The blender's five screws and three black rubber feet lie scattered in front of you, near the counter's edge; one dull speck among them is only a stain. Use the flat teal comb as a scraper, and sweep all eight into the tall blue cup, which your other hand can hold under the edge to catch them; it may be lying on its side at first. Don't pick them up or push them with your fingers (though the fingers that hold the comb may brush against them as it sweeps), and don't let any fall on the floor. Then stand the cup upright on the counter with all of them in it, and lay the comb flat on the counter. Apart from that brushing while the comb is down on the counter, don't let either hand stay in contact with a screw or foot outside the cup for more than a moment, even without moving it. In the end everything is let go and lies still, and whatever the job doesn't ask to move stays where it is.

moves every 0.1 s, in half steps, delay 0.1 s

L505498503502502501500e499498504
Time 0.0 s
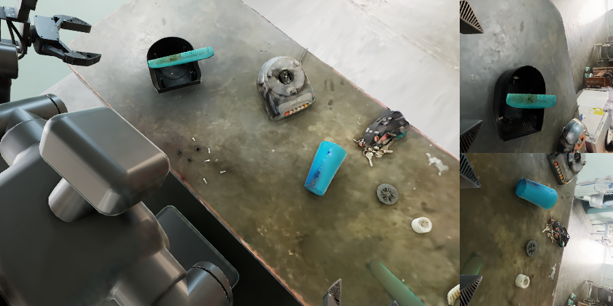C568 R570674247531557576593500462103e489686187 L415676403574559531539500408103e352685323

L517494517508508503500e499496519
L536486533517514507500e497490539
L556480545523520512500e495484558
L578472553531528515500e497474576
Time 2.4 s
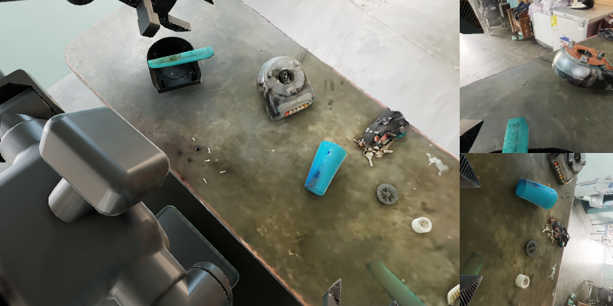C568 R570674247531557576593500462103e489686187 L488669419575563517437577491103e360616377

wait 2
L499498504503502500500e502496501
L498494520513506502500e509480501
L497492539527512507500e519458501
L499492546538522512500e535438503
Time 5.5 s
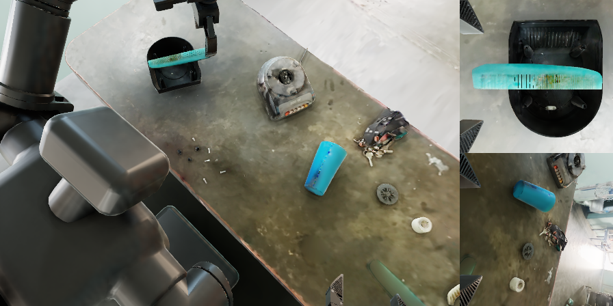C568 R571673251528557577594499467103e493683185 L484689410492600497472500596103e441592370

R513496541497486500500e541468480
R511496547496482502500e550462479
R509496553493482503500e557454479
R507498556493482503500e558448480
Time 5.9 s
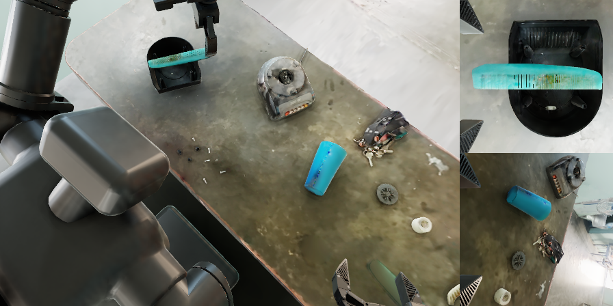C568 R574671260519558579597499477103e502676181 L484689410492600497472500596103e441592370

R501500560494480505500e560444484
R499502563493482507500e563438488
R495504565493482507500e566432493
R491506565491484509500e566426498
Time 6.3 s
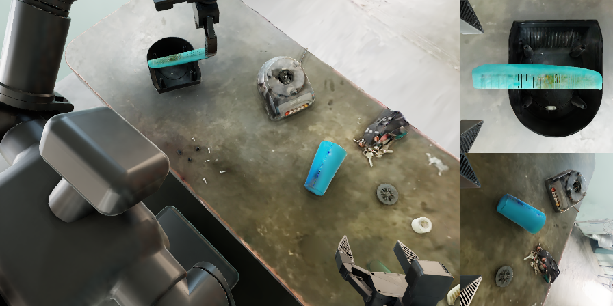C568 R573671273506562578600502491103e515664178 L484689410492600497472500596103e441592370

R489512563487486511500e568420504
R486514561486486512500e570416513
R481518560486490512500e566414520
R482522556483494513500e562414530
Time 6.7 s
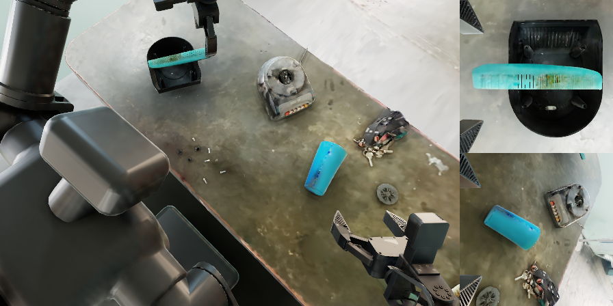C568 R570672287493567574599510500103e528648180 L484689410492600497472500596103e441592370

R482524553481496513500e561412539
R483524552479498512500e556410545
R482526546477500511500e550412553
R485530541477504511500e544416559
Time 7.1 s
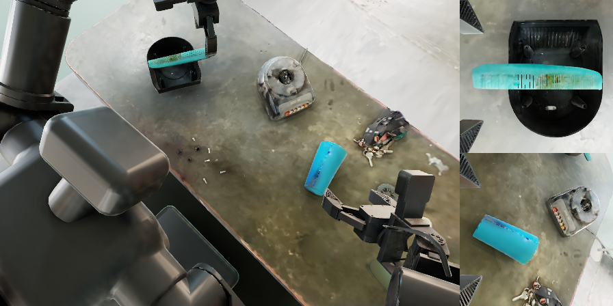C568 R566676298485575565598520500103e540630187 L484689410492600497472500596103e441592370

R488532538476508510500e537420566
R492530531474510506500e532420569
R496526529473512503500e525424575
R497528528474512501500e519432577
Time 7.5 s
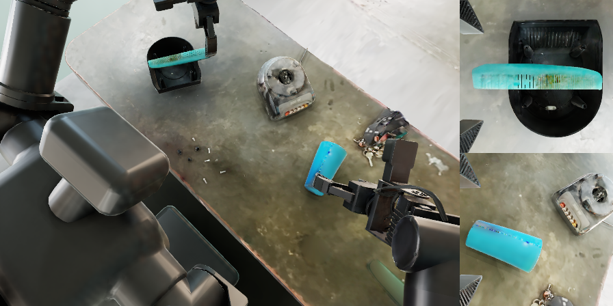C568 R563682306483584552596526490103e547614201 L484689410492600497472500596103e441592370

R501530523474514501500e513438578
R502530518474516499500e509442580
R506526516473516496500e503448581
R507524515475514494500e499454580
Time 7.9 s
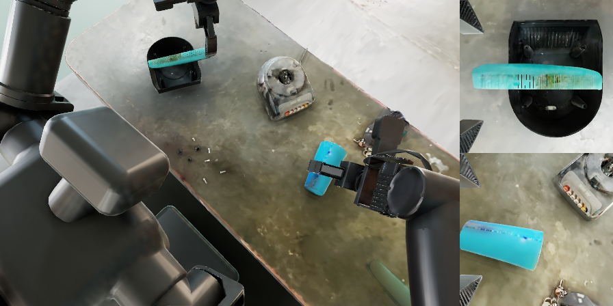C568 R562687312487592538594523475103e550601217 L484689410492600497472500596103e441592370

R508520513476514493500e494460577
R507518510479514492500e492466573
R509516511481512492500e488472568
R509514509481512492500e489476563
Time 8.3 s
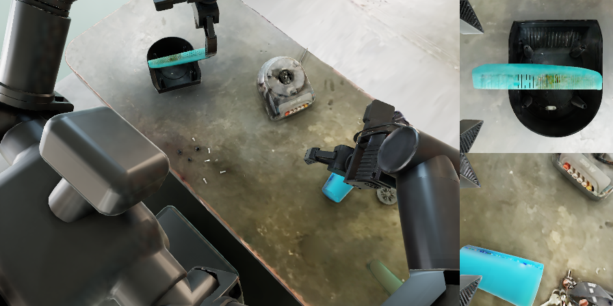C568 R563690315495597524592514462103e549593232 L484689410492600497472500596103e441592370

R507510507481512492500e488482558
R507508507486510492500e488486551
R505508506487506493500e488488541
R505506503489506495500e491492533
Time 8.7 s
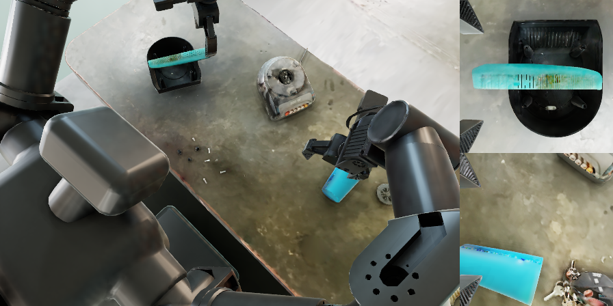C568 R564692317501599513589505454103e546589243 L484689410492600497472500596103e441592370

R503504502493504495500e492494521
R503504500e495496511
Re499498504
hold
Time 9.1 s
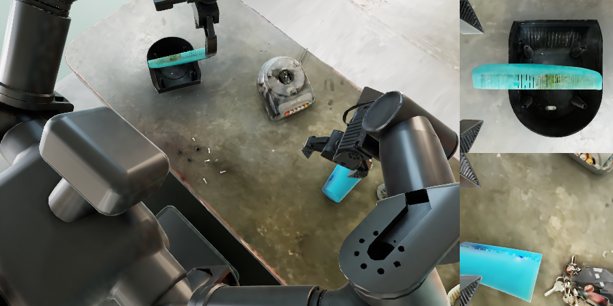C568 R565693317504599509588501452103e545588247 L484689410492600497472500596103e441592370

hold
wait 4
R503500500500502500500 L500500500500500500460
R506500499 L500502500500500500460
R507500497 L500502500500500500460
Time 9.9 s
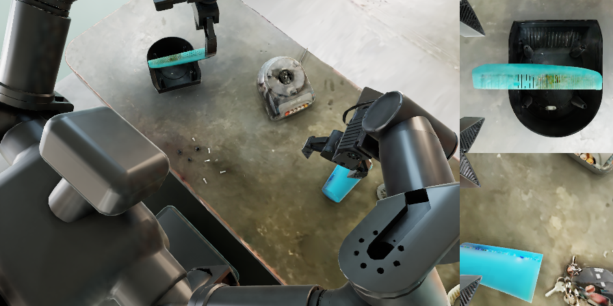C568 R565693317504599509588501452103e545588247 L484689410492600497472500596090e441592370

R507500497500502500500 L500502500499500502477
R505502496 L500502500500500500492
R506502499499504502500
R507502497
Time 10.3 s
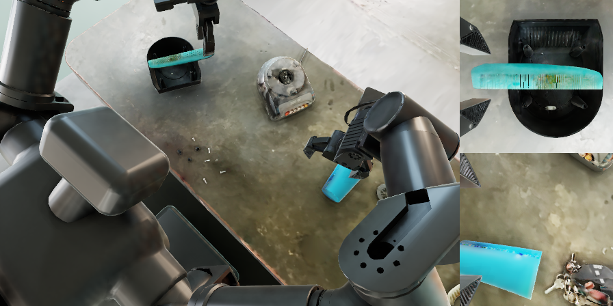C568 R566693317505599509587501451103e545588247 L483690410492600497472500596059e442593370

R505502496
R505502496500502500500
R505502496 L500502500
R507502497500504500500 Le497508508
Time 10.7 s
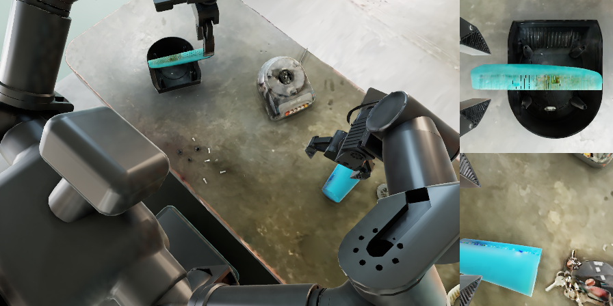C568 R567693317504600509587500450103e545588247 L483690410492600497472500596059e441593370

R507502497 Le497508508
R507502497 L501504498
R506502499500504500500
R507502497
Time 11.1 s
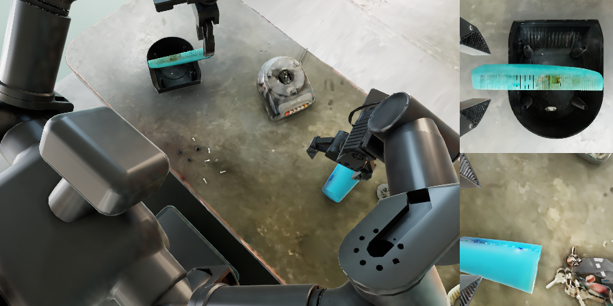C568 R568693316505600509586500448103e545588247 L484690410492600497472501596059e441593371

R507502497 L499502502
R507502497
R507502497500504500500 L500502500
R505502496
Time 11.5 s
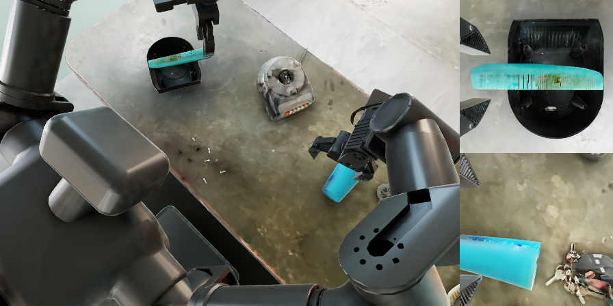C568 R569693316505600509585500447103e545589247 L484690410492600497472500596059e441593371

R507502497
R507502497 L500502500
R507502497502504501500
R505502496 L500502500
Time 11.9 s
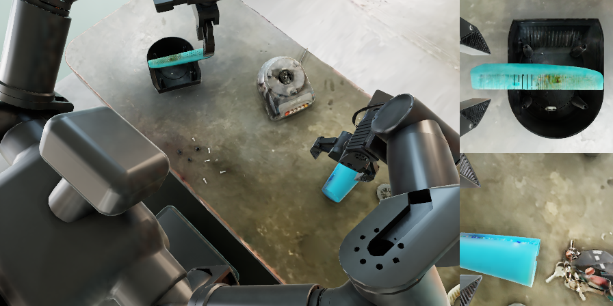C568 R570693316505599509584500446103e545589247 L484691410492600497472500596059e441593371

R507502497
R507502497500502500500 L500502500
R507502497
R507502497499504502500 L500502500
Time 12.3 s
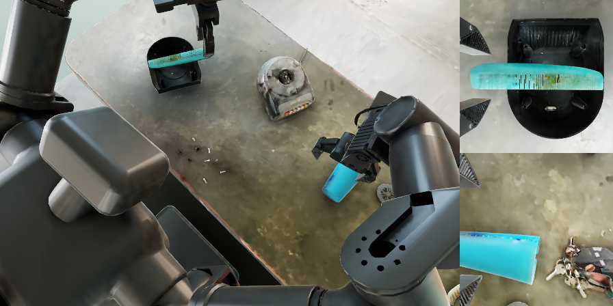C568 R571693316505599509583500445103e546589247 L483691410492600497472500596059e441594371

R505502496 L500502500
R505504496 L500502500
R505504496500502500500 L500504500
R505502496
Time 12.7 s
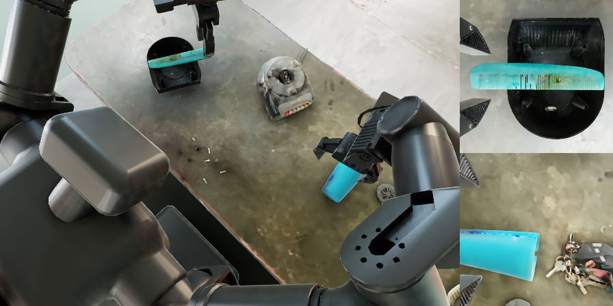C568 R572694315505599509582501443103e546589247 L484691410492600497472500596059e441594371

R504502498
R504502498500504500500
R504504498
R505504496 L500502500
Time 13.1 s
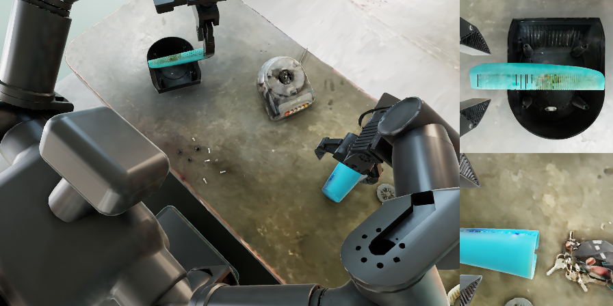C568 R572694315506599508582500442103e546589247 L484691410492600497472500596059e441594371

R504502498
R505504496499504502500 L498502499
R507504497 L500502500
R505506496 L500502500
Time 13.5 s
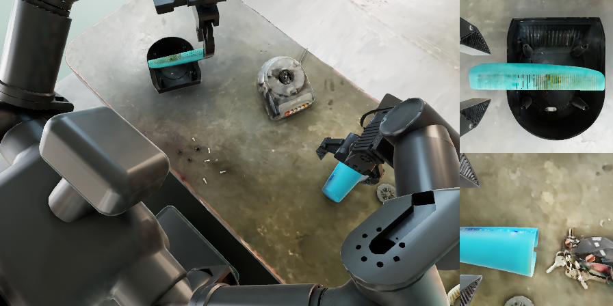C568 R573694315505600508581500441103e546590247 L483692410492600497472500596059e441594371

R504504498
R504504498500502500500
R505504496 L500502500
R505504496
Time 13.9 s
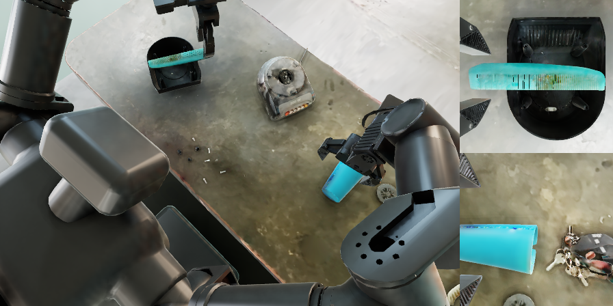C568 R574695315506600508580500440103e546590247 L484692410492600497472500596059e441594372

R505504496502504501500 L500504500
R505506496
R505504496
R504504498 L500502500
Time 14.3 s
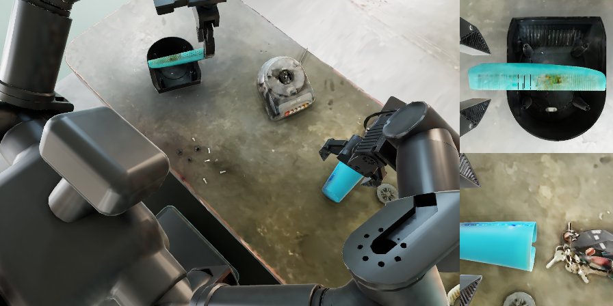C568 R575695314506599509579501439103e546590247 L484692410492600497472500596059e441594372

R504504498500502500500
R505504496
R505504496500504500500 L500502500
R505506496
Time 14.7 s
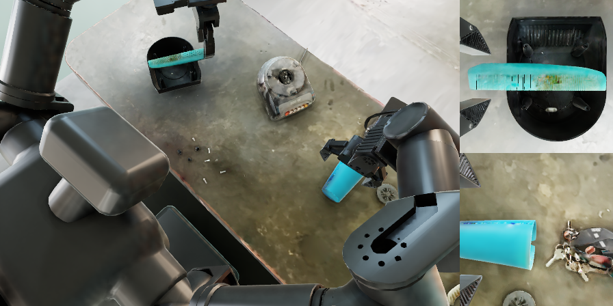C568 R576696314506599508579500438103e547591247 L484693410492600497472500596059e441594372

R505506496 L498502499
R505504496 L500502500
R507504497499504502500 L500502500
R507504497
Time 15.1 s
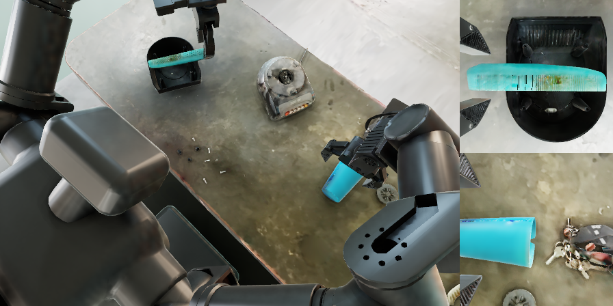C568 R577696314506599508578500437103e547591247 L484693410492600497472501596059e441594372

R505504496 L500502500
R504504498
R504504498500502500500 L500504500
R504504498
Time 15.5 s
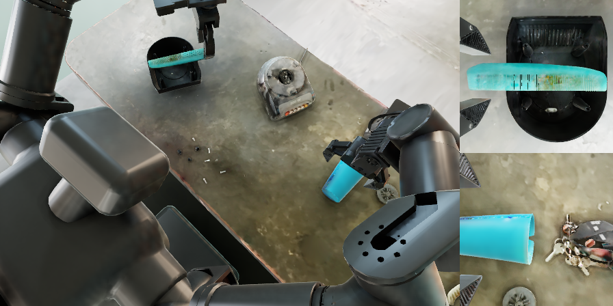C568 R578697314506600508577500436103e547592247 L484693410492600497472500596059e441595372

R504506498
R502508497 L500502500
R501506498500502500500
R501506498 L500502500
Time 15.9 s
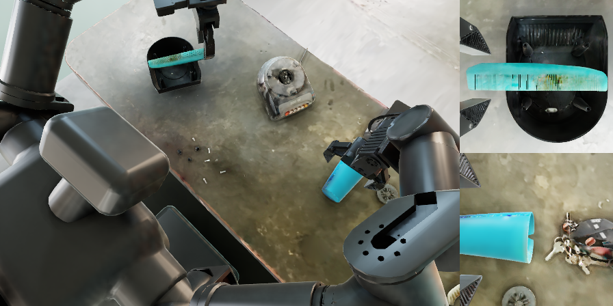C568 R578697313506599508577500436103e547592248 L484694410492600497472500596059e441595372

R501508498 L500502500
R502508497 L500504500
R502508497502502501500
R503506500
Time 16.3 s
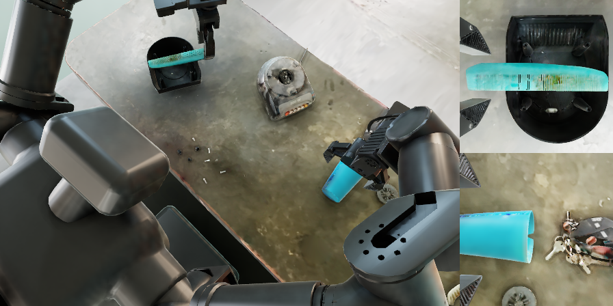C568 R578698313507599508576500435103e547592248 L484694410492600497472500596059e441595372

R502506497 L500502500
R502508497
R501508498 L498502499
R501506498499502502500 L500502500
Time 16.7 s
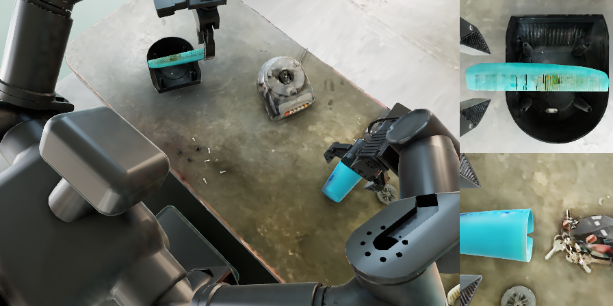C568 R579699313506599508576500435103e548593247 L484694410492600497472500596059e441595372

R501506498 L500502500
R502506497
R501508498 L500502500
R503508500 L500504500
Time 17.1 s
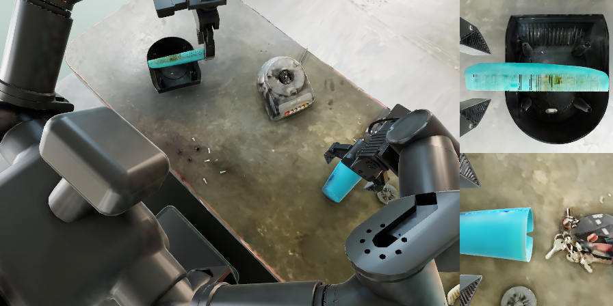C568 R579700313506600508576501435103e548593248 L484695410492600497472500596059e441595372

R503506500500502500500 L500504500
R503506500
R502506497 L500502500
R502508497
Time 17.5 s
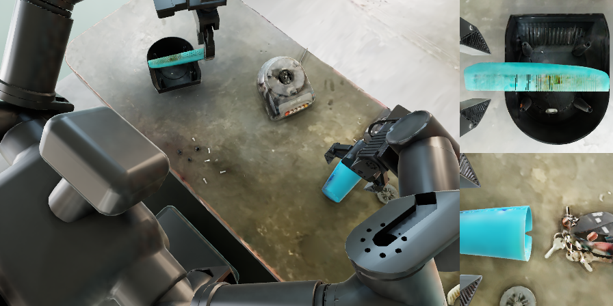C568 R579701313506600508575500434103e548594248 L484695410492600497472500596059e441595372

R501508498 L500504500
R501508498
R501506498
R501506498
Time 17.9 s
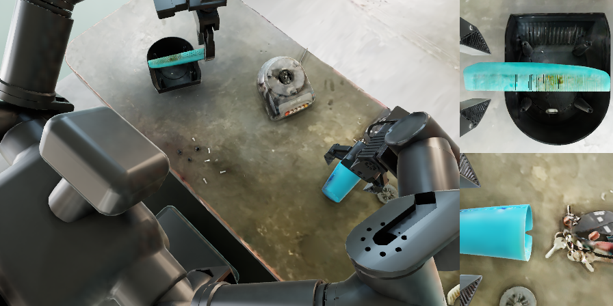C568 R580702313506600508575500434103e548594248 L484695410492600497472500596059e441596372

R501506498 L500502500
R501506498 Le497508508
R501508498 L498502499
R500508500 L502502497
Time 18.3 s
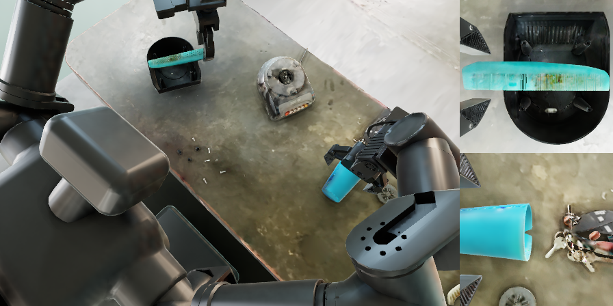C568 R580703313506600507575500434103e549595248 L483696410492600497472500596059e441596373

R500508500
R498506499e506510492
R498506499e506510492 L500502500
R497506500
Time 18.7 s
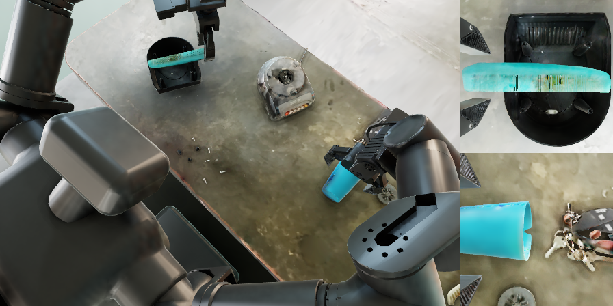C568 R580704313507600507575500434103e549596248 L483696410492600497472501596059e440596373

R498508499
R500508500
R500506500 L499502502
R499506502
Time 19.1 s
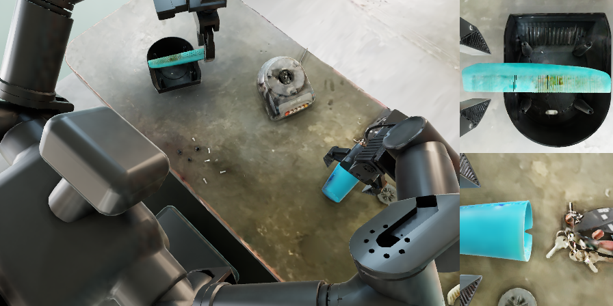C568 R580705312506600507575500434103e550597248 L483696409492600497472500596059e440596373

R499506502
R500506500 L500502500
R500506500
R499506502 L501502498
